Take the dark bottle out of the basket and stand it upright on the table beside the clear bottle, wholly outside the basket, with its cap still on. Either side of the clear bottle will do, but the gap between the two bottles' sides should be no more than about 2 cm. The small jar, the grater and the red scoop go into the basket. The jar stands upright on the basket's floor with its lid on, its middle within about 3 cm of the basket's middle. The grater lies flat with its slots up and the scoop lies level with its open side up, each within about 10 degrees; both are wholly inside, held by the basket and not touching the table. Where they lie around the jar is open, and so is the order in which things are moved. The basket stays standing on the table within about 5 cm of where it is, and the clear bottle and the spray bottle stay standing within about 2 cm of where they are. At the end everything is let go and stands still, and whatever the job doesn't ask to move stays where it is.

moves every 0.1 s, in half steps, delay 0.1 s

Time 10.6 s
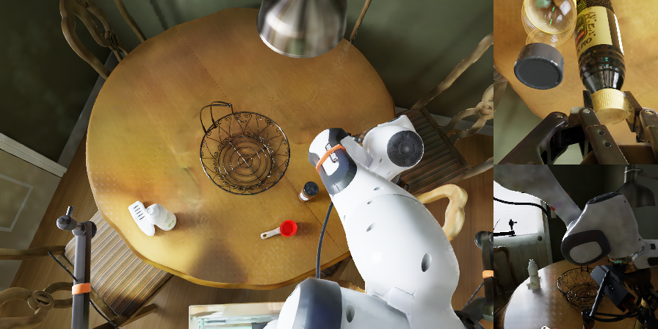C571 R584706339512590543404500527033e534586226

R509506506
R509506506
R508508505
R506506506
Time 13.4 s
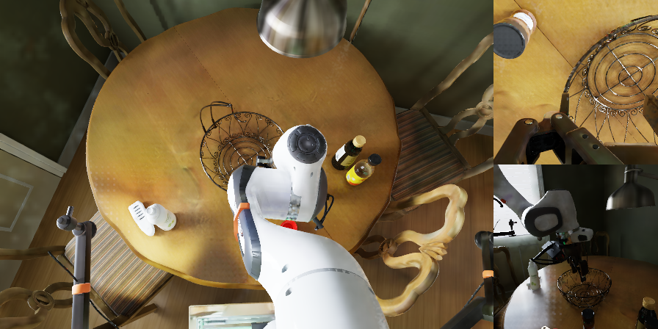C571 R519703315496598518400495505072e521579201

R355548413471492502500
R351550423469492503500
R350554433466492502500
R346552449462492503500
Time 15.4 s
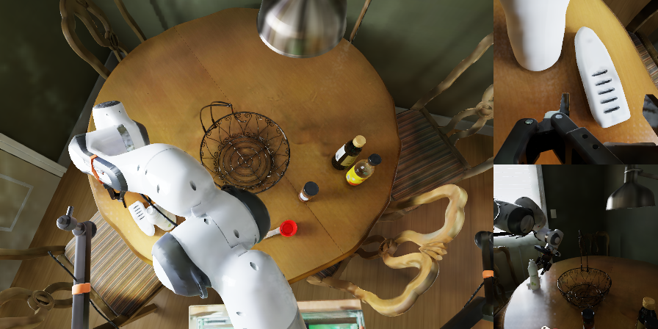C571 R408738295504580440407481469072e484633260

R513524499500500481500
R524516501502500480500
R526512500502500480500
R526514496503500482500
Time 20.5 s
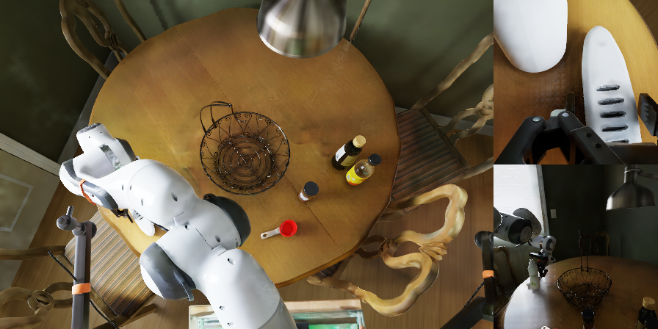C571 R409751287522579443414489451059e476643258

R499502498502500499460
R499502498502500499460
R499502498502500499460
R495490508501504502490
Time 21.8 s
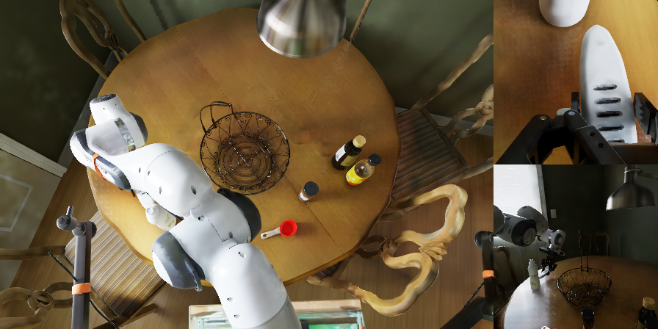C571 R411742309508585448410483460055e482642262

R612412532514476510490
R637408509518470506490
R661408478521466503490
R675408453522464501490
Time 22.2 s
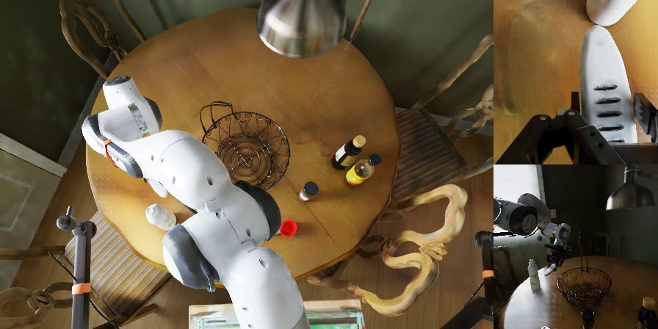C571 R423732318506589455415481451055e491629261

R684412429521460499490
R691422403518458496490
R692440388518456496490
R686450387520454495490
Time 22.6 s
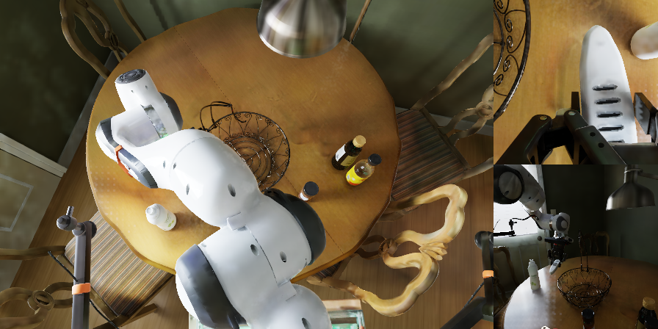C571 R445718318510594468424487436055e503605250

R684454403521452496490
R678448427525448499490
R669444461530444503490
R662444489531438504490
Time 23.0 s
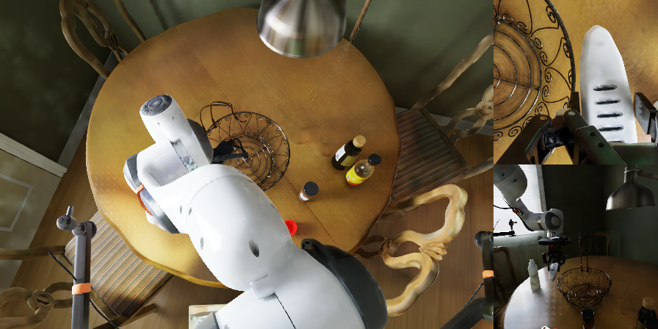C571 R470714306517597481441494420055e511589230

R645452518528434504490
R630462539525430503490
R603482561522426501490
R583498573516424499490
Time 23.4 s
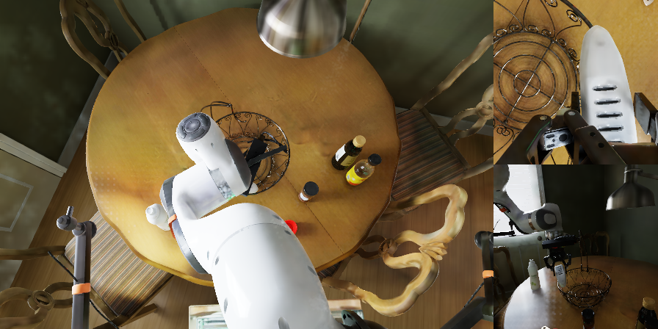C571 R492710309518598499468505405055e516582215

R562522574511422495490
R547542572506422491490
R530564568500424486490
R522580566496424482490
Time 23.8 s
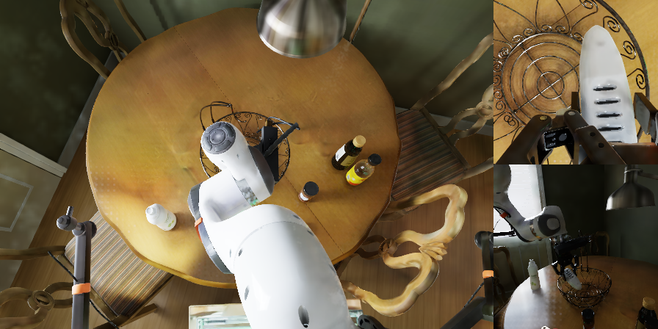C571 R502713316519598512501512401055e518582215

R512584568490428473490
R507580573489430467490
R499572578490436461490
R496566580491440459490
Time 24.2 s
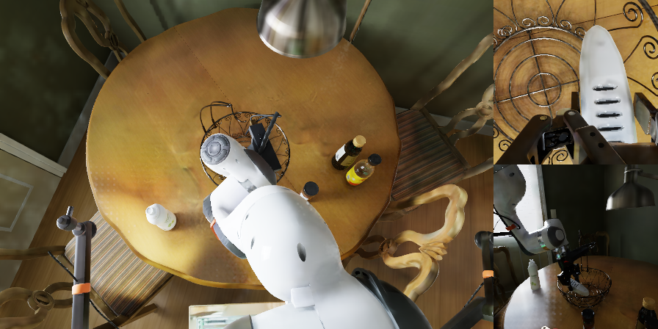C571 R505726320526595516537506407055e519586227

R496560573494450459490
R499556567497458462490
R501548558502472468490
R504542552504482476490
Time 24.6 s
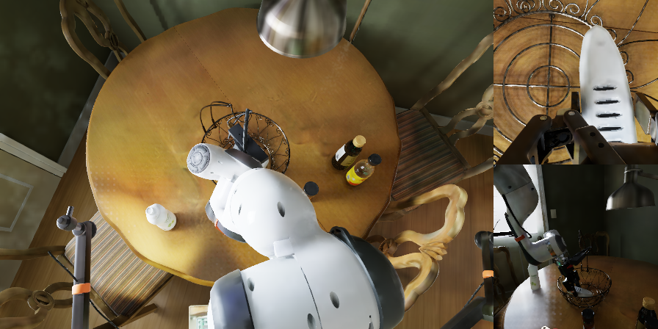C571 R504738326538590522564492423055e515593239

R505524546504492483490
R508508544504498488490
R510494543505500492490
R509486541505502492490
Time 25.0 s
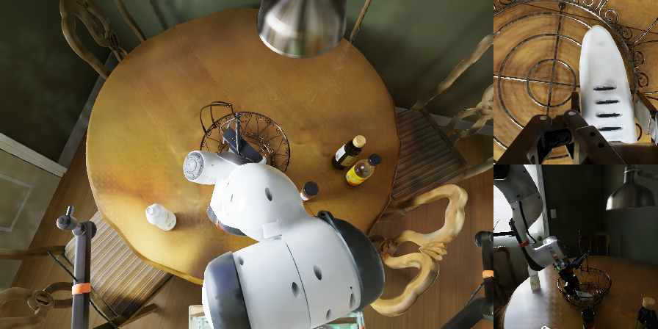C571 R503743327542588524568488428055e513597244

R509486537506502494490
R508486535505502492490
R506490529504500495490
R503496520
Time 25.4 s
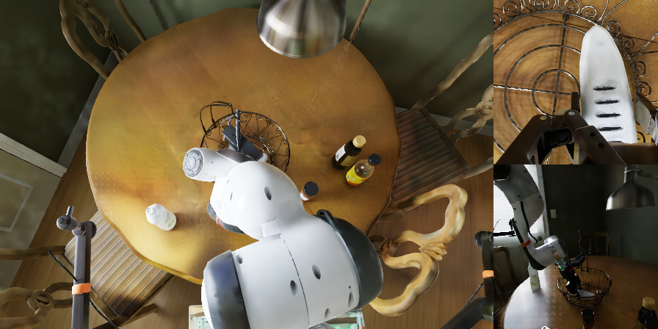C571 R504742330543586526568488427055e513598245

R501502509
hold
hold
hold
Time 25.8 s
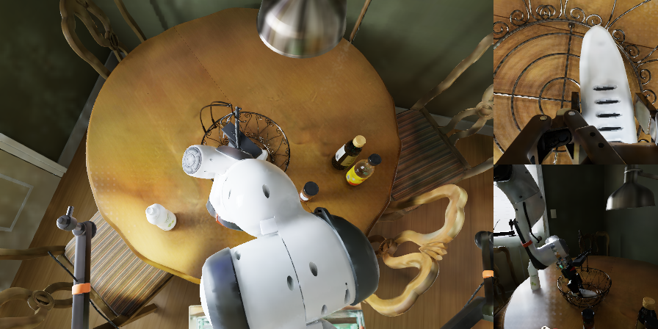C571 R504742332544586526568488427055e512598246

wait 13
R499506498
R499516498
R499522498
R499528498
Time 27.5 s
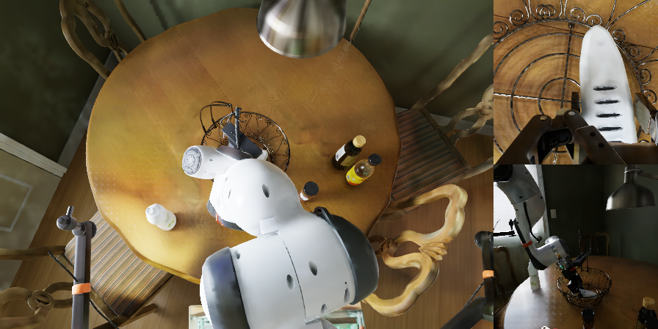C571 R504742332544586527568488427055e512599246

R499526498
R497522499
R497518502
R498516504
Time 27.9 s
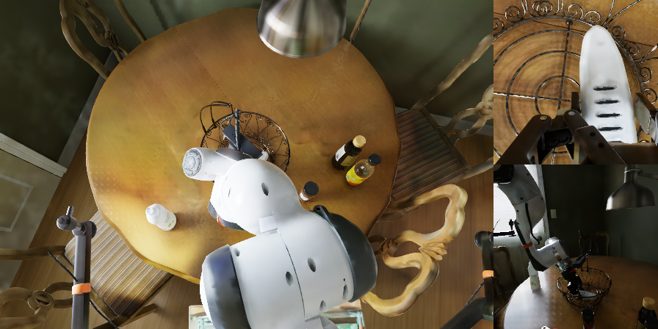C571 R505744331545585527567487427055e512599247

R498514504
R498514504
R496514505
R496510505
R496506505
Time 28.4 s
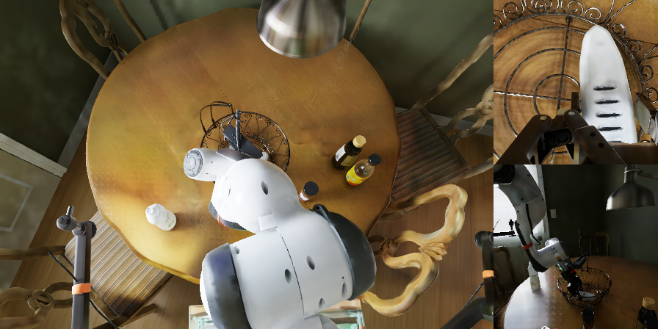C571 R505745331544586526567487427055e512600247

R497502507
R498500504
hold
hold
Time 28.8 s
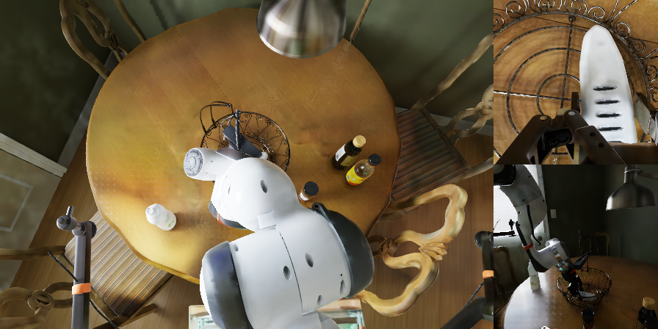C571 R504745332544586526568488427055e512600248

hold
hold
R502500499500500500514
R502498499500500500514
R495490496500500500514
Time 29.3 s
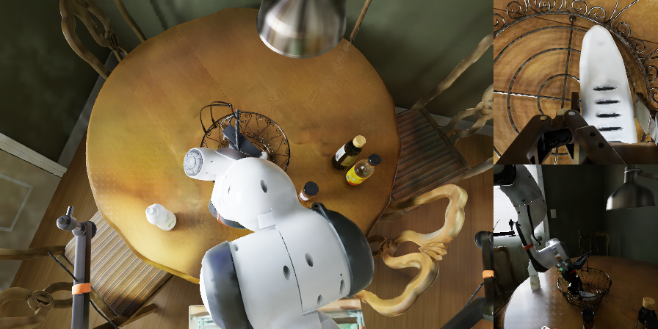C571 R504745332544586526568488427057e512600248

R491482494500500500508
R484460489499502498500
R479438485
R489418486494508501500
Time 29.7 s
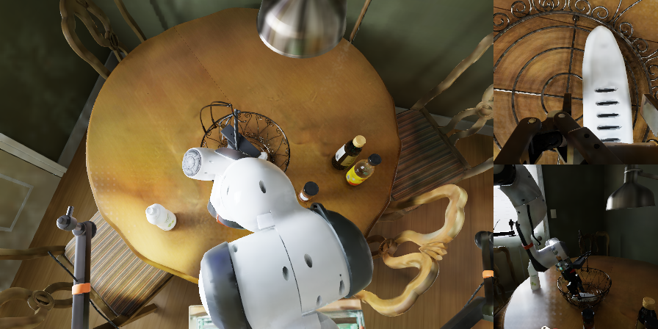C571 R503745332544586527568488428068e512600248

R504406488489512502500
R537400480486514504500
R563400473483516506500
R580408451483516511500
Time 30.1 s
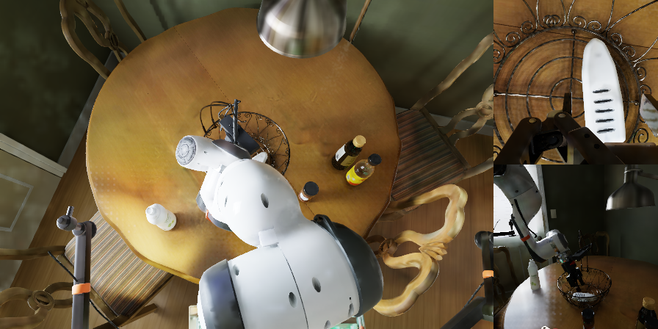C571 R503733333544587523563489424068e513595241

R588416425482514513500
R588426391482512520500
R587430366482510528500
R580448340480510540500
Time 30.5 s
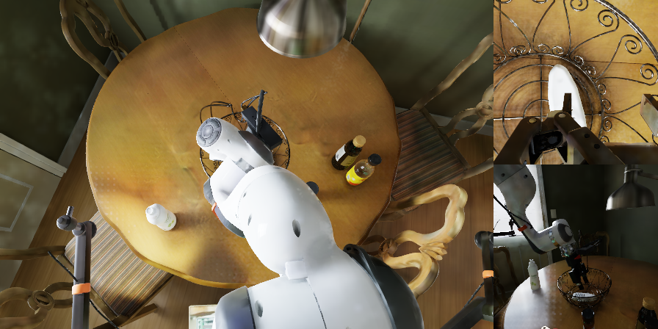C571 R515723328539591513557488419068e518588231

R575462324480510552500
R570486320481512557500
R563504325482514558500
R555534334485514556500
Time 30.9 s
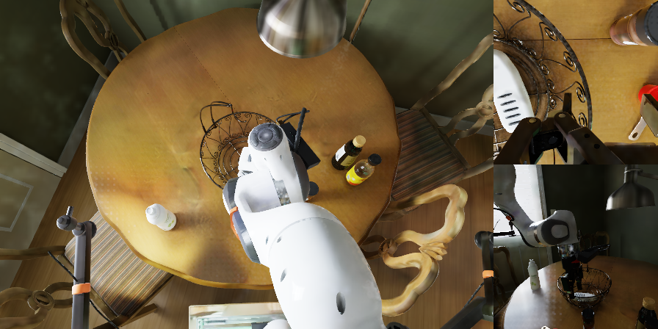C571 R527720307516599500552491415068e522582215

R546556347487516555500
R533570371489514547500
R524572394492512540500
R508564429495506526500
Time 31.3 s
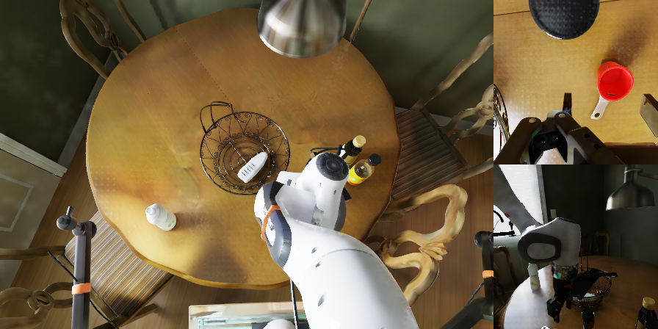C571 R535726288492599492546496411068e525580208

R497556457499502517500
R489538479501498509500
R488522488501498506500
R486508492501498506500
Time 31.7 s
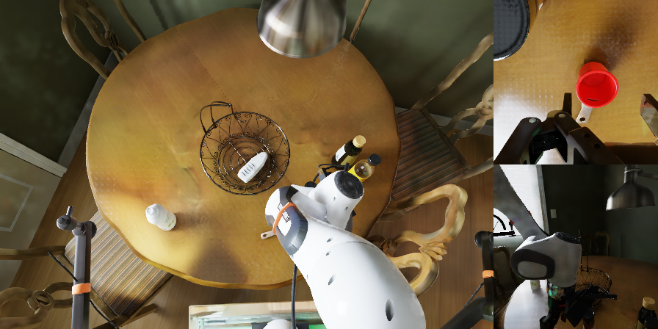C571 R537736279483598490543498410068e527581213

R485500495501498506500
R485498495501496506500
R485498495501496506500
R487498494501498506500
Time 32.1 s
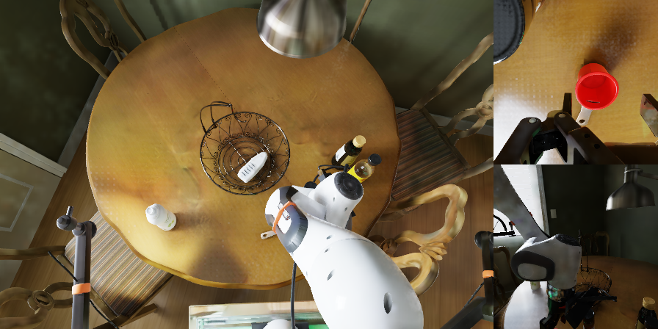C571 R537736279482598490543499410068e527582214

R491498494
R496498493
R499496494
R500496496
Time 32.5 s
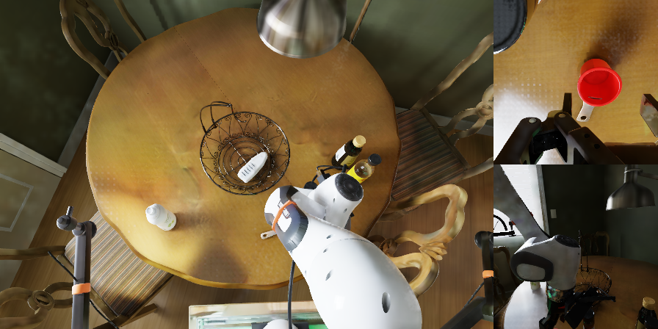C571 R535737279480598490544500410068e527582214

R501496497
R499496498
R501496497
R500496500
R500496500
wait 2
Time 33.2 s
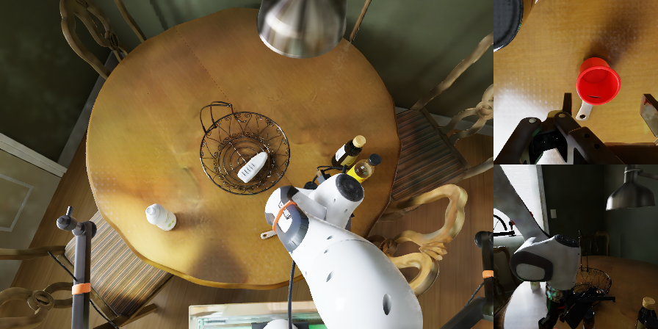C571 R535736279480597490543500410068e527581214

hold
hold
hold
R498514501500496500512
R497528502500492500512
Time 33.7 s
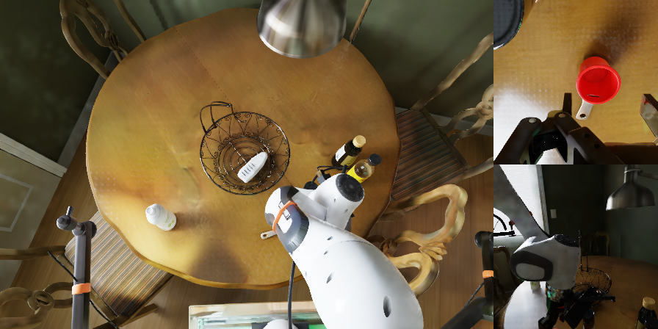C571 R535736279480597490544500410069e527581214

R493546500500492500510
R491564501501492497500
R494572501500496496500
R495576503
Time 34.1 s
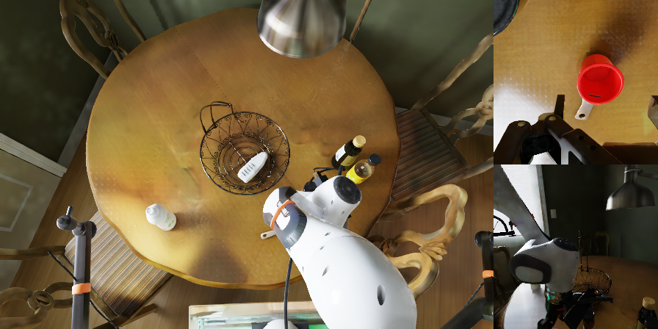C571 R533739278479597490546501411080e527582216

R498564504
R500552507
R502538511
R502526515
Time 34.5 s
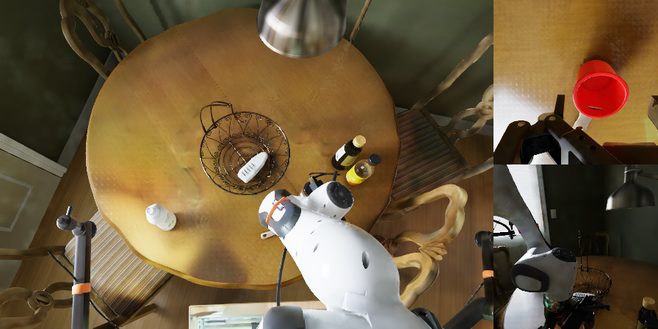C571 R532746276479597489547500412080e527584223

R503520517
R504516518
R503516517
R503516517
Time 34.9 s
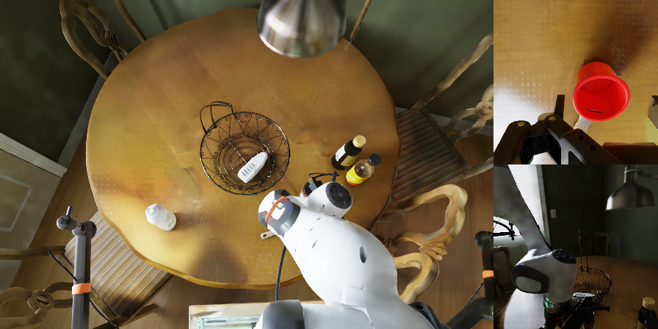C571 R532747276479597489547500412080e527585225

R503516512
R501514509
R502508503
R504502502
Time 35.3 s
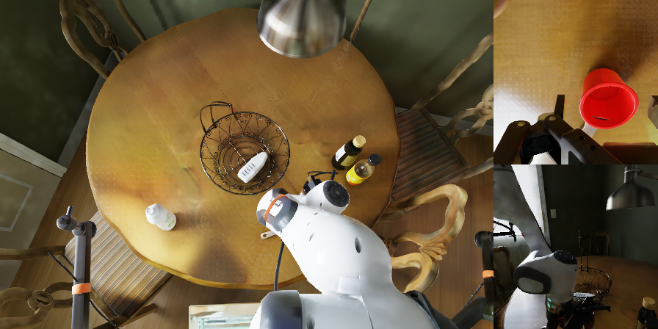C571 R532749278481598489547500412080e527586227

R503498501
R503496501
R502496499
R501496497
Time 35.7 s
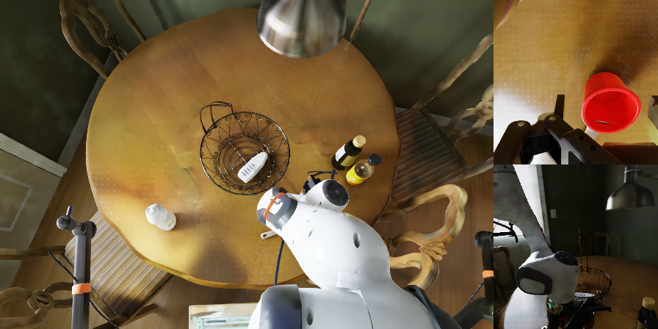C571 R533750278481598489547500412080e527587228

R499496498
R498496497
R498496497
R498496497
R499496498
R499496498
R499496498
R499496498
R500496496
R500496496
R500498496
R500498496
hold
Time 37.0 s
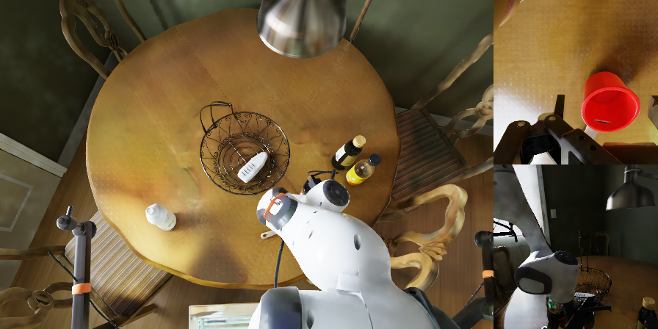C571 R533749278481598490547500412080e527586228

hold
hold
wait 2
R500502500500498500460
R500504500500498500460
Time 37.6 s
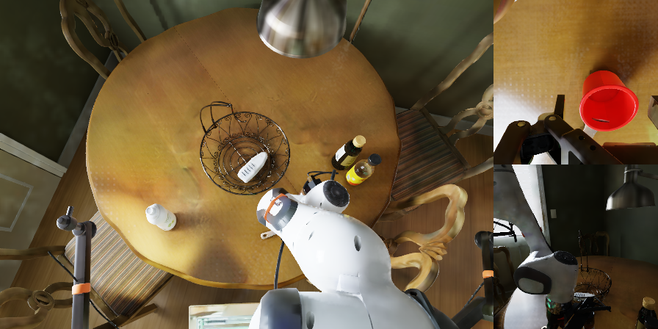C571 R533749278481598490547500412078e527586227

R500504500500500500460
R500504500500500500460
R500502500500500500460
R500502500500500500460
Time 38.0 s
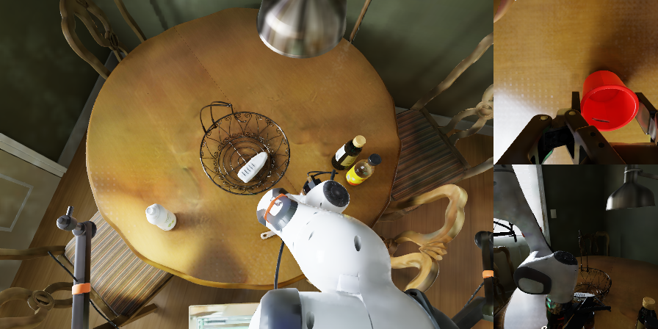C571 R533749278481598490548500412054e527586227

R500504500500500500460
R500504500500500500460
hold
hold
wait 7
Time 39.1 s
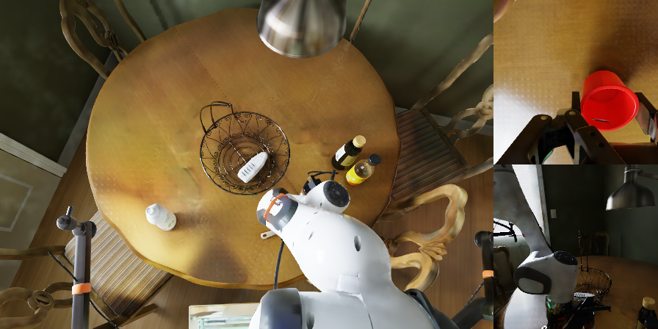C571 R533749278481598490547500412054e527586227

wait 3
R497482502498504501490
R493462507498508501490
R480426517498524504490
R467388530496540505490
R455350545495556508490
R444326551495564508490
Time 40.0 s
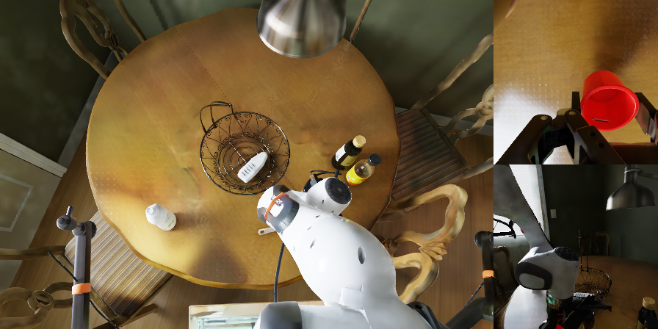C571 R530743280477597490537499407054e526584222

R440330558497570507490
R438342559496570505490
R435374570496572505490
R433400581494574506490
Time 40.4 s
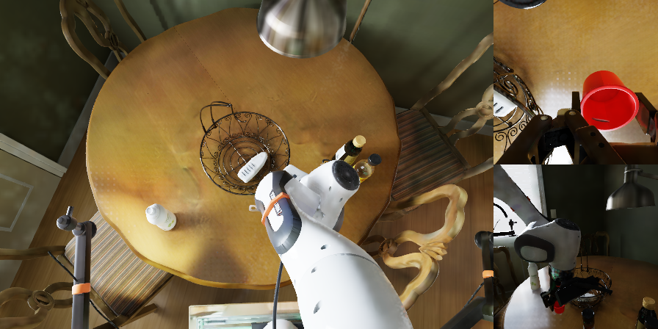C571 R522722290471596498504499400054e524580206

R430432595494578506490
R429454605494578506490
R432482610496578505490
R436504613496578505490
